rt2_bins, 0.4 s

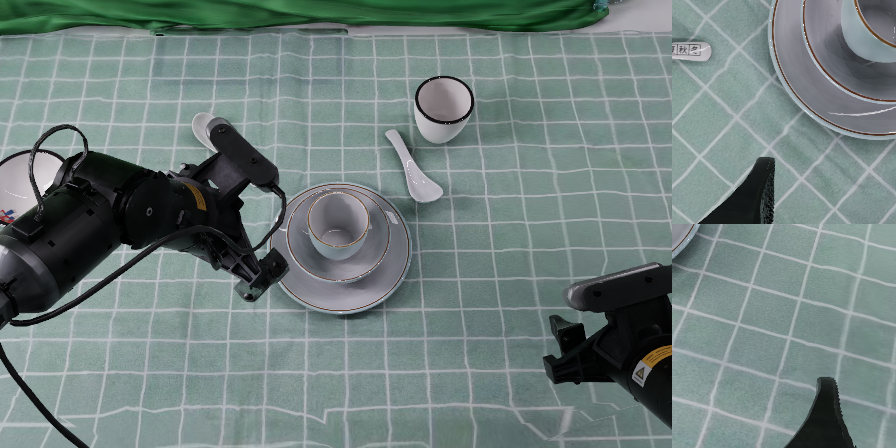R 227 -246 127, 61 13 -78, 29 -95 7, 51. L 302 103 142, 28 -30 -91, -72 -69 0, 98. Camera 22 1 761, 43 1 -90, 3 -100 0

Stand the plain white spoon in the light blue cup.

0 162 150 123 127 152 136 125 116 159 129 122 117 156 0
